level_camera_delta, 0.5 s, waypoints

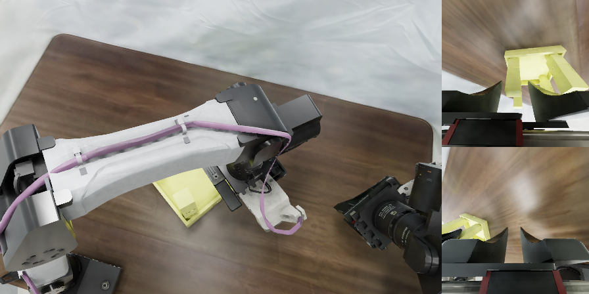R 236 595 107, -5 86 50, 65 41 -64, 28. L 17 576 194, 0 100 0, -83 0 -56, 62. Camera 683, 0 93 37, 100 0 0

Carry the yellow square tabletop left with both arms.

R500500500500500500499 L505470501499436500499
